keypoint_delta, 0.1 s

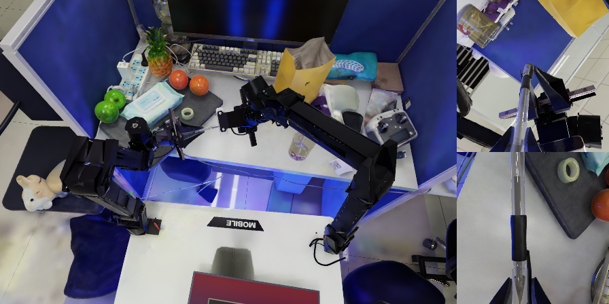R 34 710 491, -44 82 36, -22 -49 85, 14. L -81 716 461, 97 0 25, -16 -76 63, 8. Camera 894, 1 88 47, 100 -1 0

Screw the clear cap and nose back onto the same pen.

R482496493472484495477497472 L502500499501507495498495505
